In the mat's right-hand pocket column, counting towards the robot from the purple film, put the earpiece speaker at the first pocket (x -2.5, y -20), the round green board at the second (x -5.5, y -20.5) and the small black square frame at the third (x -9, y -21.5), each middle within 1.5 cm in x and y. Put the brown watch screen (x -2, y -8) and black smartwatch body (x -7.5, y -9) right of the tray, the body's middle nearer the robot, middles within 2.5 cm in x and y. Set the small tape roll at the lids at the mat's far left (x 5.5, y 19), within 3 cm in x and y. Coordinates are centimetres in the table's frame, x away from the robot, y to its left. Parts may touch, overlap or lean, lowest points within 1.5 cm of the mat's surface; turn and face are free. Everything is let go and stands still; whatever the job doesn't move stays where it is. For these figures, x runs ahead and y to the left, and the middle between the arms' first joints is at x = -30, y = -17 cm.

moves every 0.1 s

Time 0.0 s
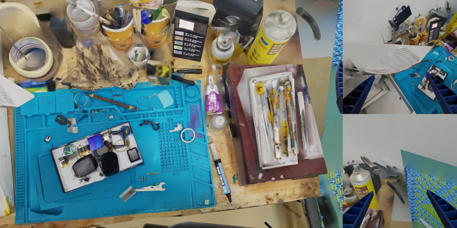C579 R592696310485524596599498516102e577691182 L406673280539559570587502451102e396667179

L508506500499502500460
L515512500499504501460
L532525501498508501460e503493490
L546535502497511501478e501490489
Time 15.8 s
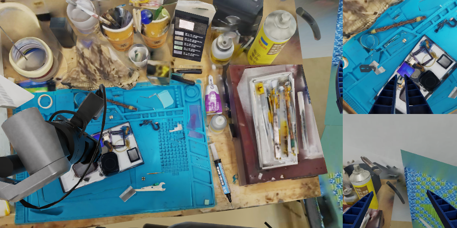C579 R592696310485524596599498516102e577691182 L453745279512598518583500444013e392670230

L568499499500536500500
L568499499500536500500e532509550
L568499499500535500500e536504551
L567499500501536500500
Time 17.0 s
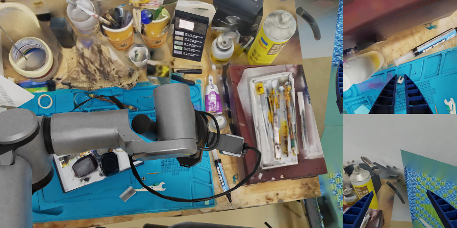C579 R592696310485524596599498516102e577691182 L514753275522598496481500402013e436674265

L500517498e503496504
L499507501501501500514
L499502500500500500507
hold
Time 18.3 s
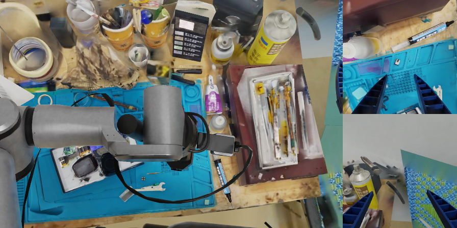C579 R592696310485524596599498516102e577691182 L505745273519598498492500400051e428667268

L437502488500486506500
L436503485500485506500
L435503485499484507500
L435503485499484506500
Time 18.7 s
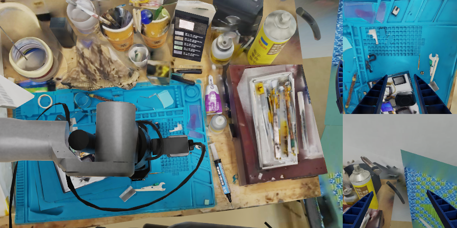C579 R592696310485524596599498516102e577691182 L479746269511599502514500401051e409662262

L436502486499485506500e458477477
L436502485498484506500e461473476
L439502486498485505500
L442503486498486505500
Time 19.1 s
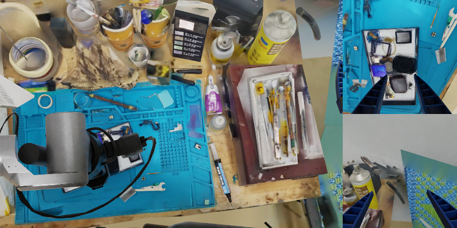C579 R592696310485524596599498516102e577691182 L454747265503600501536500407051e394653253

L459502490498490504500
L474501494498494502500
L490500497
L496500499
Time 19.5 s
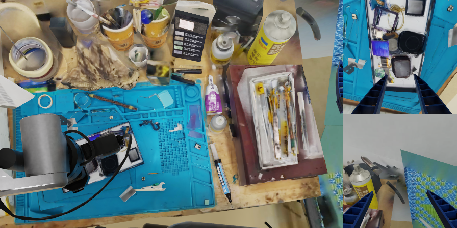C579 R592696310485524596599498516102e577691182 L445747263500600500543500410051e389648248

hold
hold
L500506499
L500512498
L500515497
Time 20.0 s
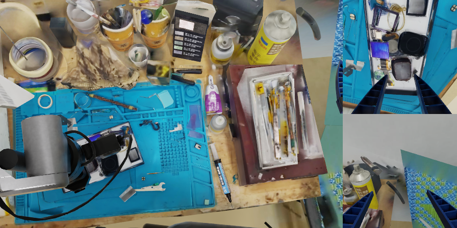C579 R592696310485524596599498516102e577691182 L445750263500600500543500410051e389649248

L500514497
L500512498
L499510498
L499506498500500501494
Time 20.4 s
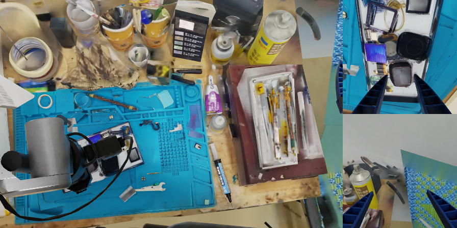C579 R592696310485524596599498516102e577691182 L445754263500600500543500410050e390652248

L500503499500500501494
L500501499500500500488
L499501499500500500488
L499501499500500500488
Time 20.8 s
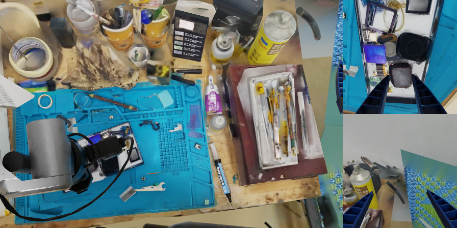C579 R592696310485524596599498516102e577691182 L445754263500600500543500410042e390652248

L499501499500500500488
L499501499500500500494
L499501499500500500494
L499501499500500501494
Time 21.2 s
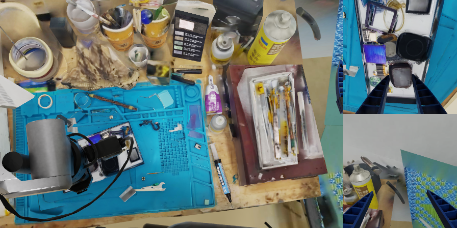C579 R592696310485524596599498516102e577691182 L445754263500600500543500410042e390652248

L499501499500500501504
hold
hold
hold
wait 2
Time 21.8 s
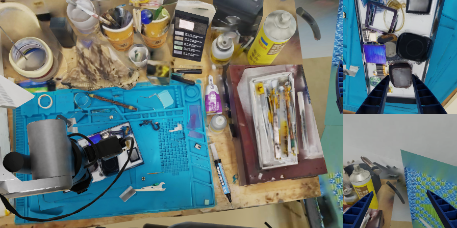C579 R592696310485524596599498516102e577691182 L445754263500600500544500410042e390652248

L499493499
L499485499
L500478500
L500475502
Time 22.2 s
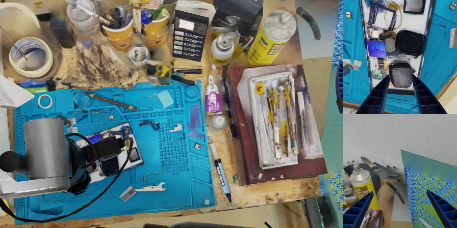C579 R592696310485524596599498516102e577691182 L445748262500600500543500410042e389649248

L500484502
L500495502
hold
hold
L506499503500505500500
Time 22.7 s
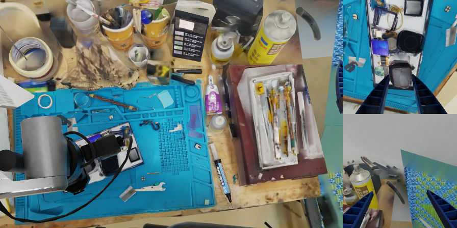C579 R592696310485524596599498516102e577691182 L445746263500600500542500409042e390648249

L513499507500509500500
L530500514500520499500
L542500520500529500500
L552499525500534500500
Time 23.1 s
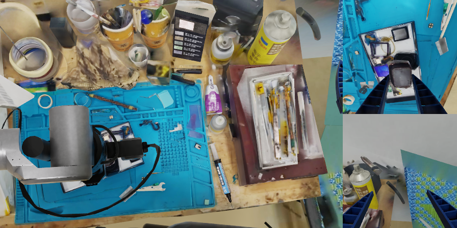C579 R592696310485524596599498516102e577691182 L458746268500600500511500401042e399653258

L555498527500536500500
L556498527500536499500
L555498527500536500500e552496536
L542503521501528500500e544493527
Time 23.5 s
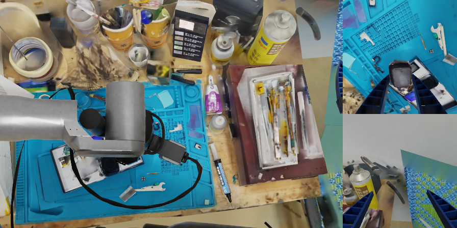C579 R592696310485524596599498516102e577691182 L480745277500600499460499408042e418656270

L531507517501520500500
L514518508500510501500
L506524503
L499521499
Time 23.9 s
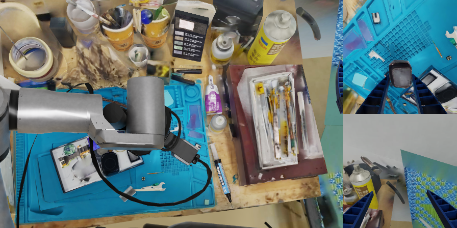C579 R592696310485524596599498516102e577691182 L486752281500600500449500414042e426657273

L499514498e504501501
L500507499500500499514e503496503
L499502500500500500510
L499500500500500500506
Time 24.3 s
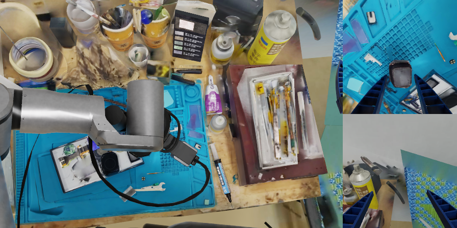C579 R592696310485524596599498516102e577691182 L486755280500600500449500414052e427657273

hold
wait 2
L500493500
L500485500
L493477497500507500500
